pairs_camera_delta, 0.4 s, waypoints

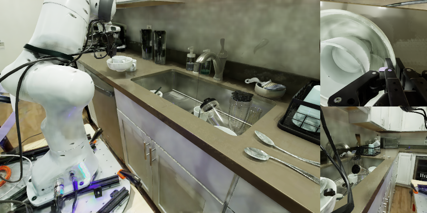R -319 -317 1055, 13 91 39, -69 -20 70, 10. Camera 345, 0 -87 -50

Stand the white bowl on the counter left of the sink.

position x=-10 y=+18 z=+16 rotation rx=-1.0 ry=+0.0 rz=+0.6 grip=-9
